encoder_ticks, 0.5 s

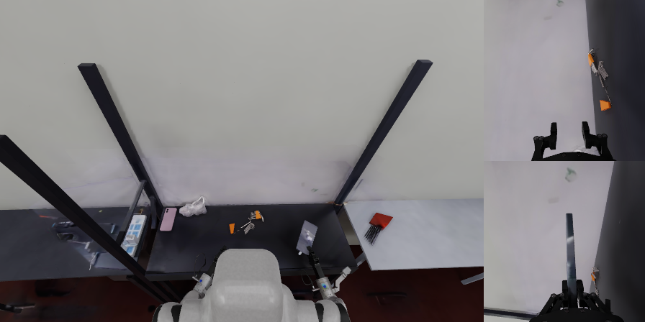R joints -44 28 7 -99 110 13 41, 328 -326 97, 97 24 10, 11 -2 -99, 13. L joints 43 24 12 -119 83 -6 18, 318 103 109, 87 -49 0, 0 0 -100, 37. Camera -83 18 1174, 69 0 -72, 0 -100 0
1543,2368,2124,925,3298,2193,2517,13,2542,2322,2184,696,2992,1985,2256,37

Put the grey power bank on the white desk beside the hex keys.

1506,2360,2260,1053,3365,2212,2588,0,2542,2322,2184,696,2992,1985,2256,38
